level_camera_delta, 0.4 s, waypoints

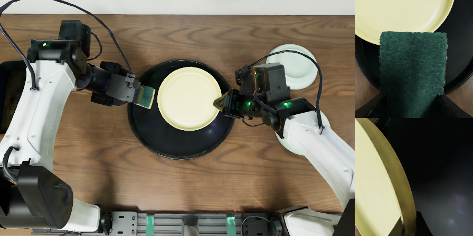R 117 658 270, -60 72 34, 78 63 5, 8. L -126 596 277, 53 84 12, -25 29 -92, 42. Camera 788, 0 95 32, 100 0 0

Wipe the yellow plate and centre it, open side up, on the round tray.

R500500500500500500492 L500498498500500499458
